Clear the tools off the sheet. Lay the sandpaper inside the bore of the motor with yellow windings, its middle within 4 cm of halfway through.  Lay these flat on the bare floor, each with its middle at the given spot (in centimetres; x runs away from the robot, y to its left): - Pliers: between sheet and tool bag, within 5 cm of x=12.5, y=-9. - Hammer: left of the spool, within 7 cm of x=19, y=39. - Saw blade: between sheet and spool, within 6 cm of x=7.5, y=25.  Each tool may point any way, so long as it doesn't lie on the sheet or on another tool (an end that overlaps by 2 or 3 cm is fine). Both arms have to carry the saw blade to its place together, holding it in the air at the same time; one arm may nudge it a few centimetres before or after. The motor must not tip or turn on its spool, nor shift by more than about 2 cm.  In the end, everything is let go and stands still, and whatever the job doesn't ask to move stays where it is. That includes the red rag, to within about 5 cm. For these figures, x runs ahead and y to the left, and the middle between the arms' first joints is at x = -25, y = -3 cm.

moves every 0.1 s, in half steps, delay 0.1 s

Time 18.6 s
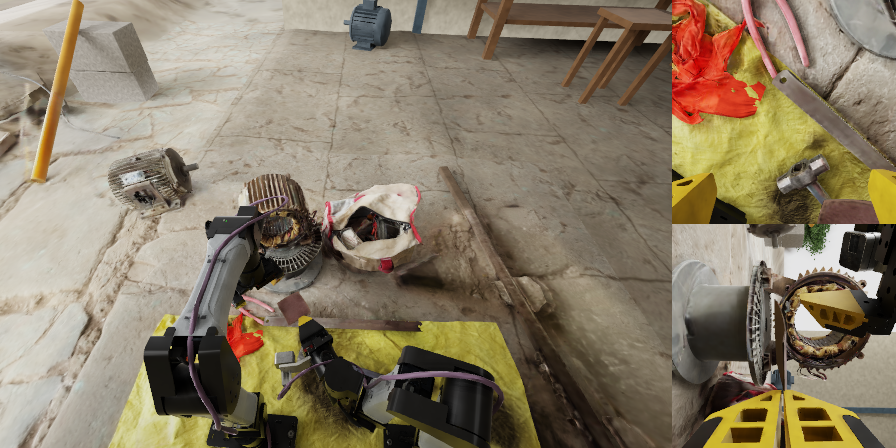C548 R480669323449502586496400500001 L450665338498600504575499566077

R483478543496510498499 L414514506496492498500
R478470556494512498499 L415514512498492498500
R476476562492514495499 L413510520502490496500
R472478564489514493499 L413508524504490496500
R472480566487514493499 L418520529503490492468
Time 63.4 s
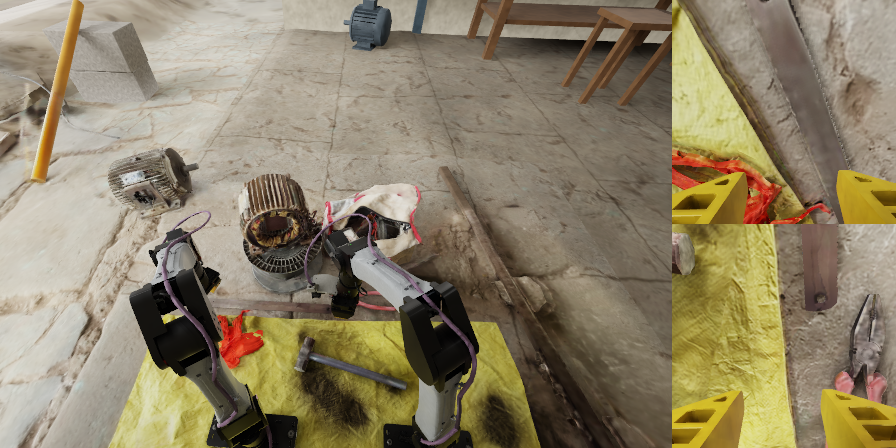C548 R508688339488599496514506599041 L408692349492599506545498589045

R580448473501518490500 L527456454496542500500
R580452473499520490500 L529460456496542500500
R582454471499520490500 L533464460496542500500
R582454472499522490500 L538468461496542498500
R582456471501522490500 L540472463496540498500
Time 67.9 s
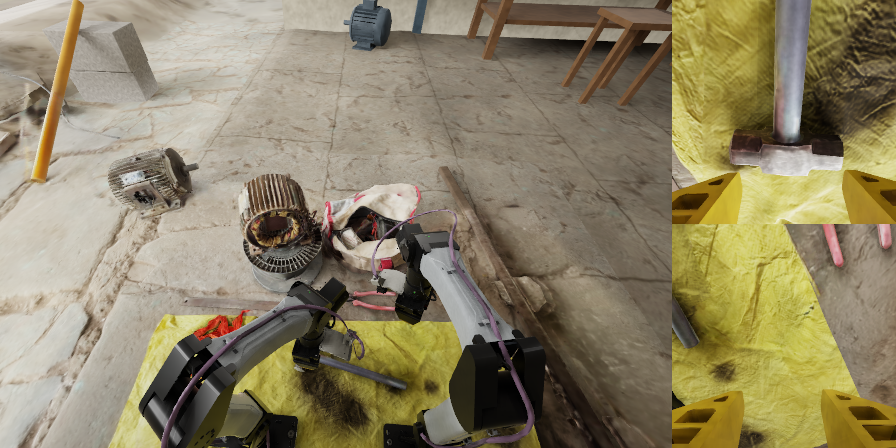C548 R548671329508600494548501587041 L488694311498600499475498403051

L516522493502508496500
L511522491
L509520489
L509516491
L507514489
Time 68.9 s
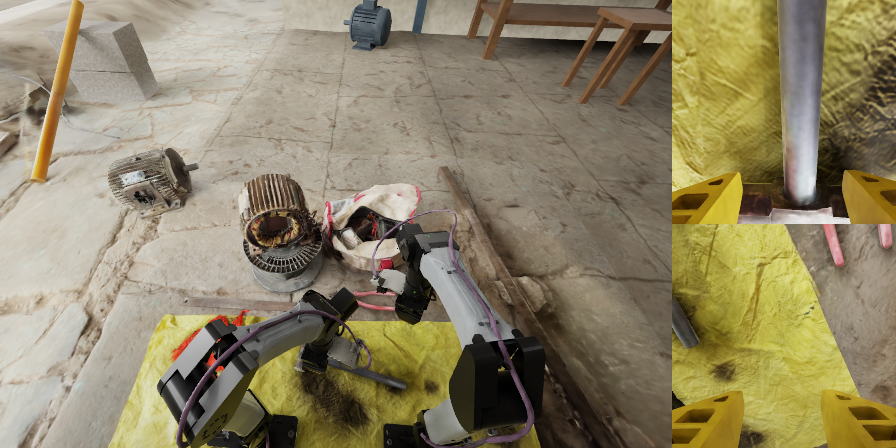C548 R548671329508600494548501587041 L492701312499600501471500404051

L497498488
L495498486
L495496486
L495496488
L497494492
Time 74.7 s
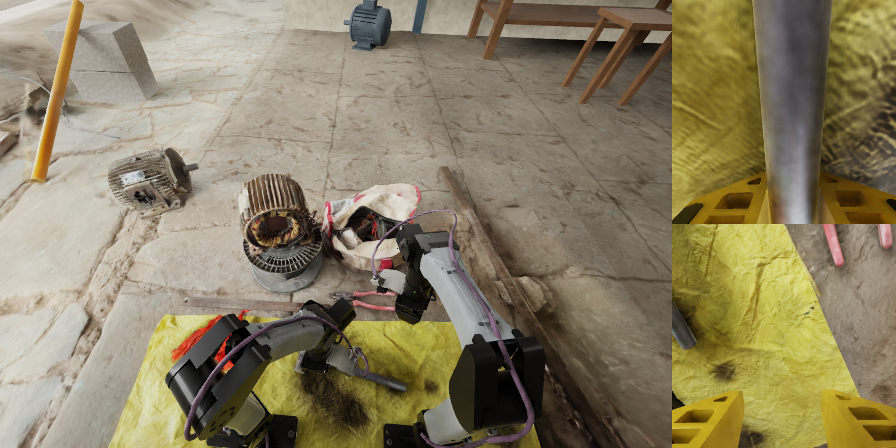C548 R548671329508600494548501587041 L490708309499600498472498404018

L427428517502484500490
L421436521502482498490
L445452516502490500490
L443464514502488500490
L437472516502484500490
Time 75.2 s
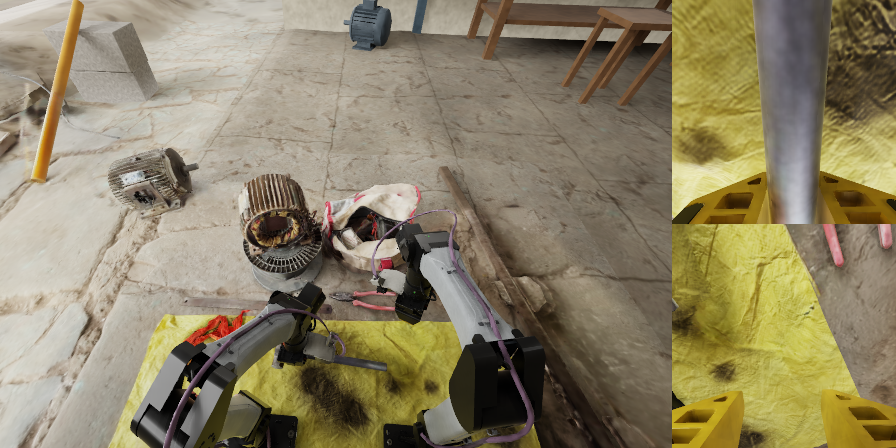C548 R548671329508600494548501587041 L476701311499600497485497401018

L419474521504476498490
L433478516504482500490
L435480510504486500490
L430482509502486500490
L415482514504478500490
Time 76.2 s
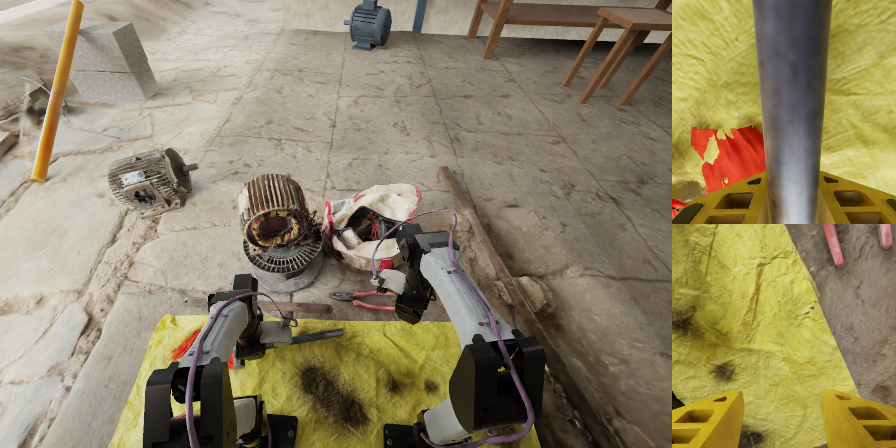C548 R548671329508600494548501587041 L448700315502600497520496402018

L430474533508486503490
L420472535508484503490
L404474536508478503490
L422476535508484505490
L424476535509484507490
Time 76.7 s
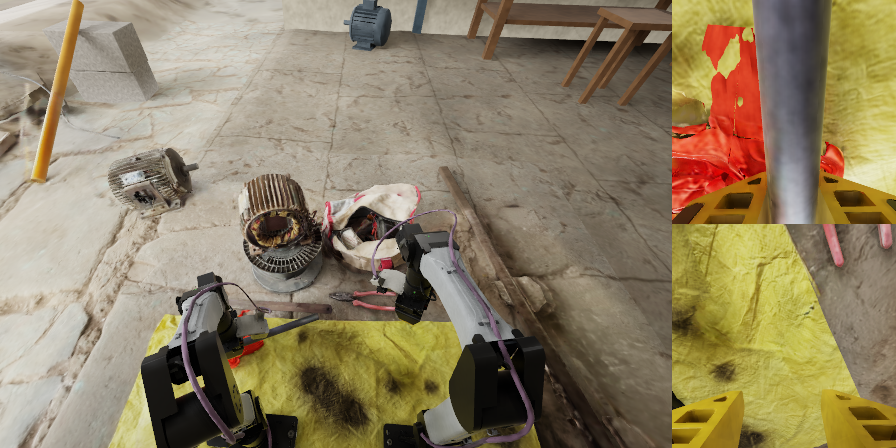C548 R548671329508600494548501587041 L433700316503600496537495407018

L416476532509480507490
L402474533506476506490
L416474530509480507490
L418474531509482507490
L414474528507480508490
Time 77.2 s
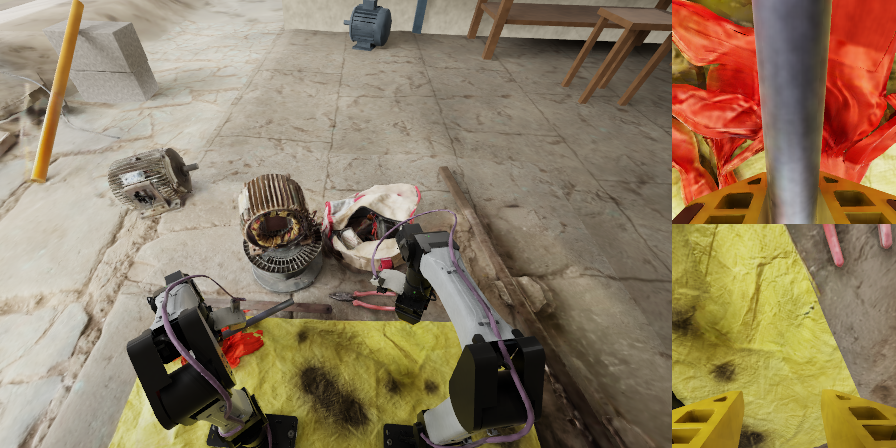C548 R548671329508600494548501587041 L419700320503600497552496415018

L402476531504474506490
L418474526504478506490
L422474533504480506490
L422474537504478506490
L411476546504472506490
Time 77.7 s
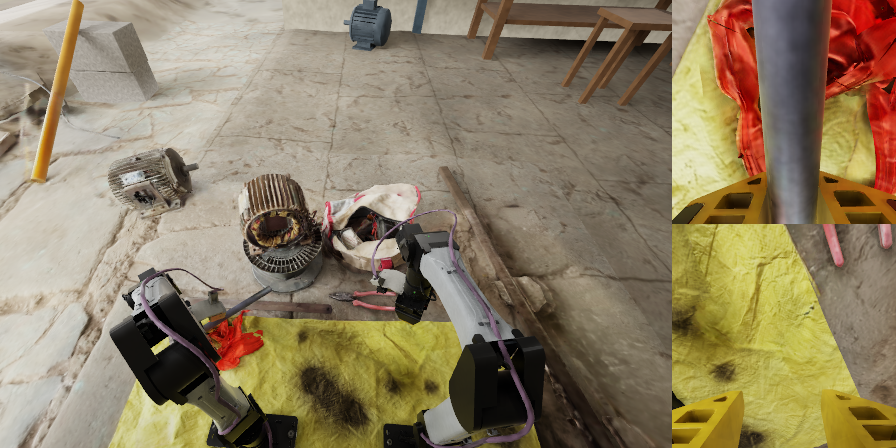C548 R548671329508600494548501587041 L405700325503600498562496422018

L424474537504476506490
L437474546504478506490
L446474558504482506490
L443476572502480506490
L452476559504484506490
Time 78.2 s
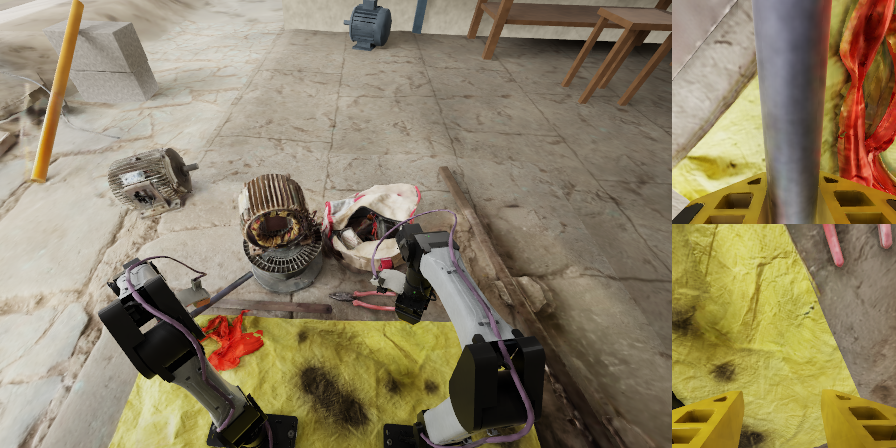C548 R548671329508600494548501587041 L392701334502600499572498431018

L466474568505488508490
L479474574504492506490
L480476590504494506490
L481474573505496508490
L487472573507496508490
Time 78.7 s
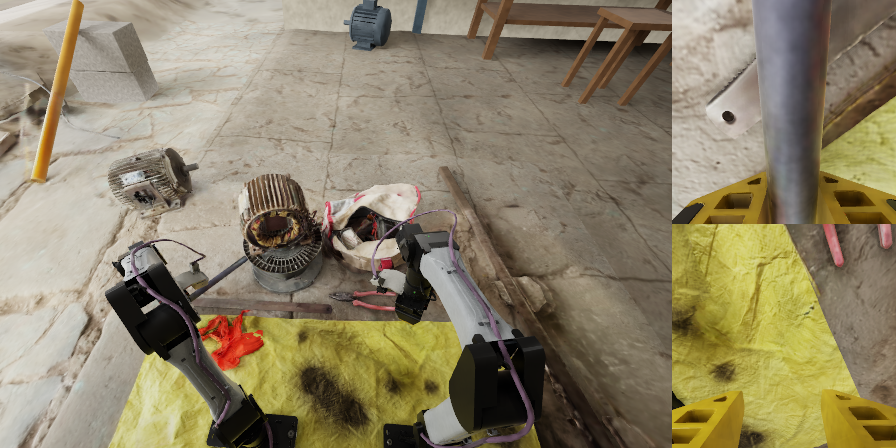C548 R548671329508600494548501587041 L388703350501600500574500433018

L491472573504498506490
L492472589505498508490
L491472575507500508490
L495472573507500508490
L495472573505500508490
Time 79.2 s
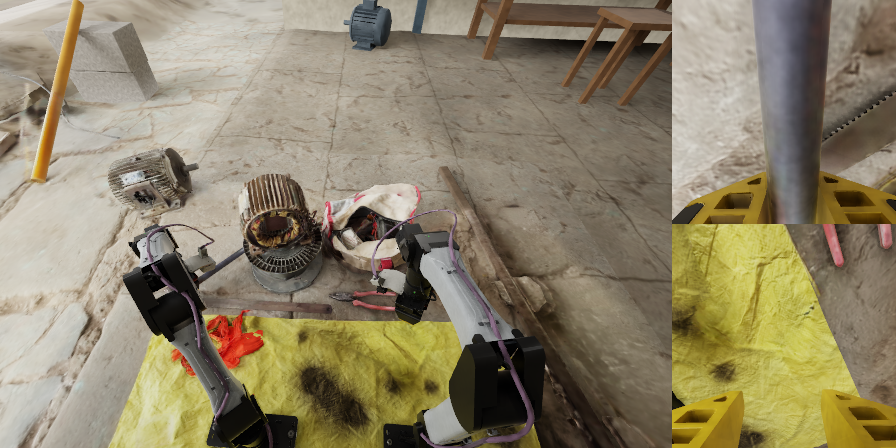C548 R548671329508600494548501587041 L390705364500600501572501431018

L492472587505500508490
L491472571507498508490
L504484564507498508490
L512494555502498506490
L505494550502498506490
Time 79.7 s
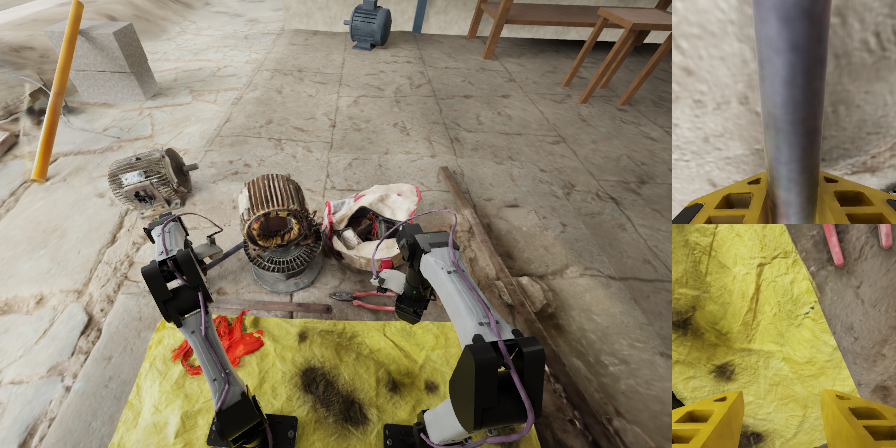C548 R548671329508600494548501587041 L391708377499600502571502430018

L503500542505498508490
L500500528507496508490
L495500520507496508490
L493508518506498506490
L495508516506498506490
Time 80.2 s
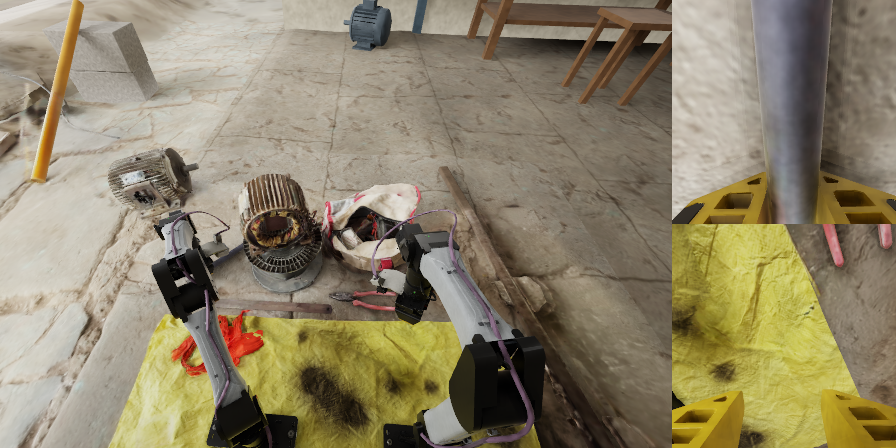C548 R548671329508600494548501587041 L393711380499600501571502430018

L495508514504498506490
L495508514504498506514
L495508514504498506511
L495506514504498506508
L494504506
L494504504
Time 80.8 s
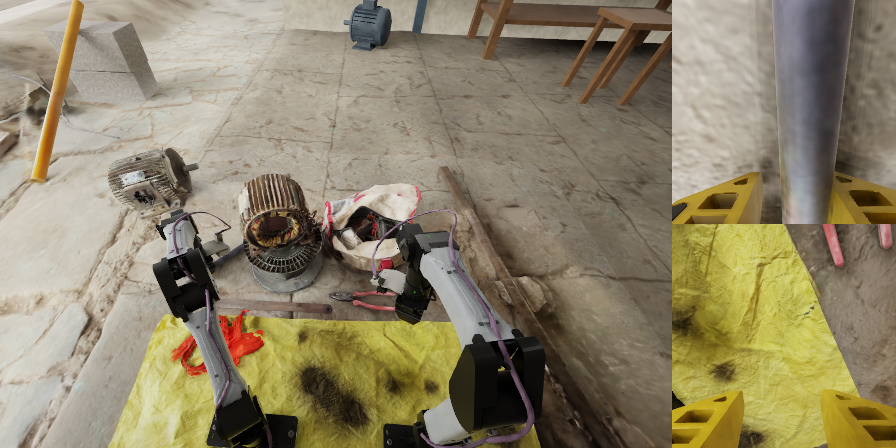C548 R548671329508600494548501587041 L392711382497600504571505430029

L494504504
L496492502500498502520
L496482502500498502520
L500454496500498502511
L501428490
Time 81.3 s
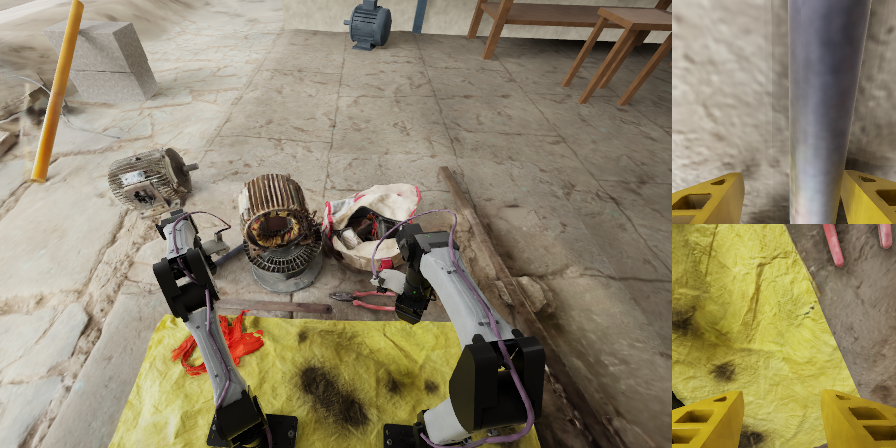C548 R548671329508600494548501587041 L392711383496600505571506430049

L502400466508500505500
L504374446517500511500
L503356428525500514500
L494350438536500522500
L483378453535500520500
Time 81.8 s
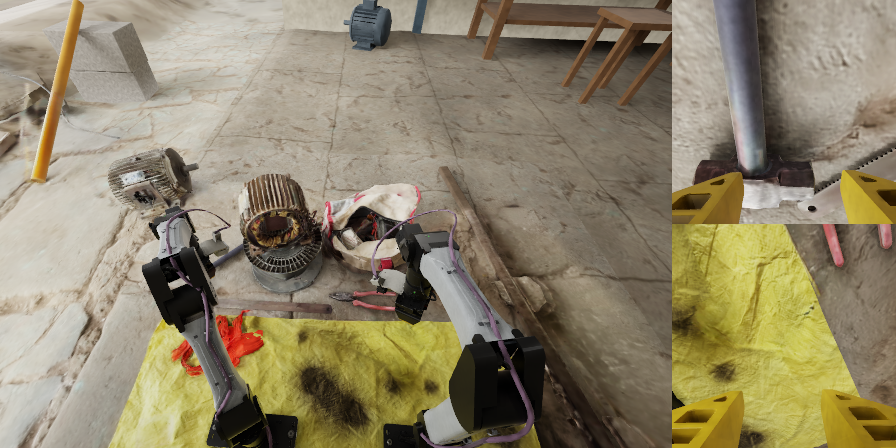C548 R548671329508600494548501587041 L397693371493599510571512431049

L483410459529502516500
L485448483519502511500
L490472497513504507500
L490480505508504503500
L492482503506502504500
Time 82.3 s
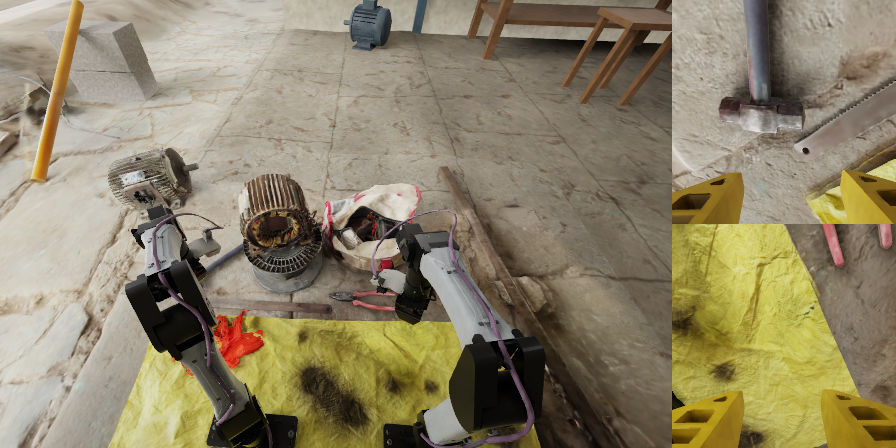C548 R548671329508600494548501587041 L396684366487597519571523433049

L494480500506502502500
L494480500506502502500
L494480500
L496482500
L498486500
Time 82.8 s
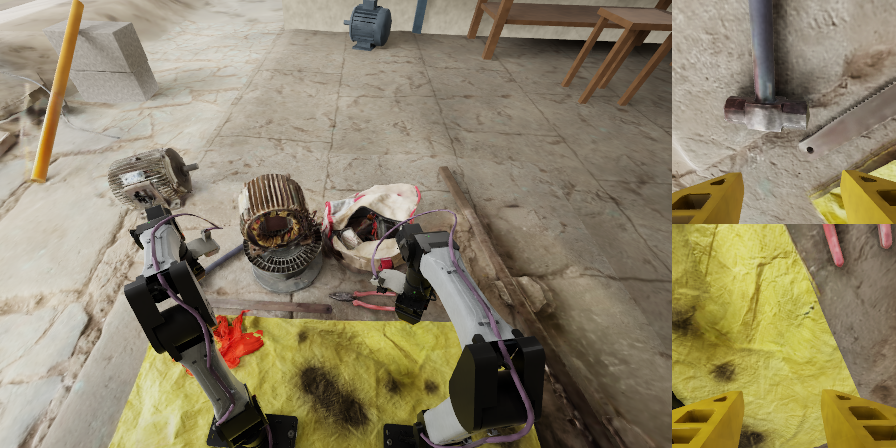C548 R548671329508600494548501587041 L395683365486597521570524433049

L500492502
hold
hold
hold
hold
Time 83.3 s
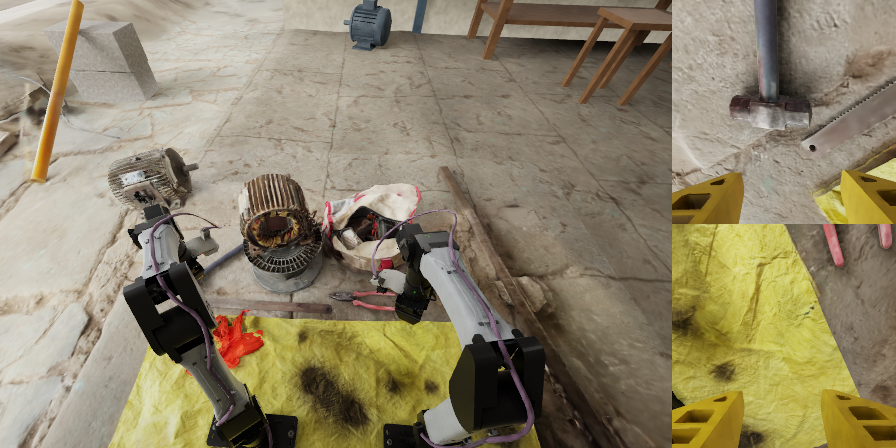C548 R548671329508600494548501587041 L395682366487597522570525433049

hold
hold
hold
hold
hold
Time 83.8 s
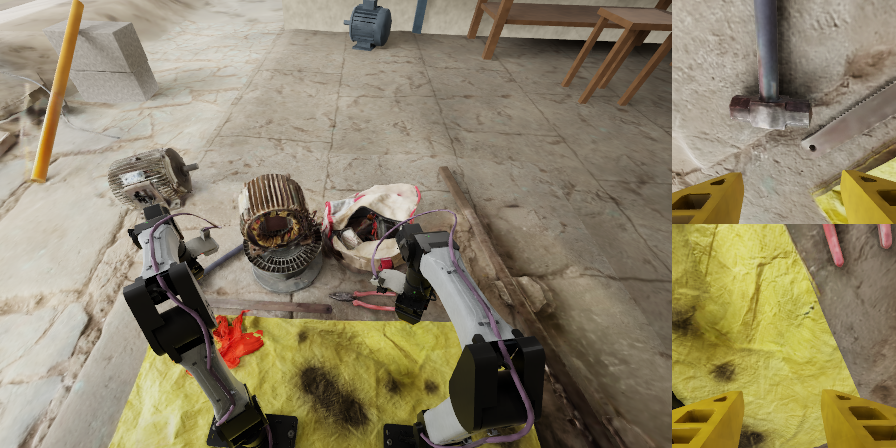C548 R548671329508600494548501587041 L395682366487597522570525433049

hold
hold
hold
hold
hold
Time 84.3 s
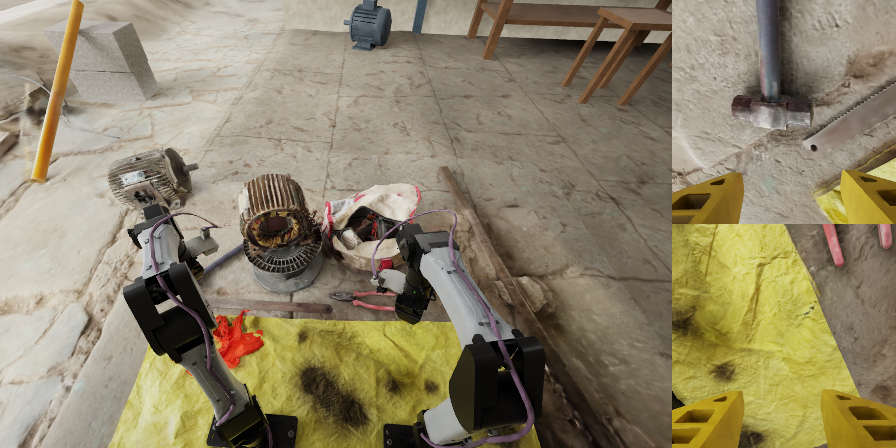C548 R548671329508600494548501587041 L395682366486597522570525433049

done
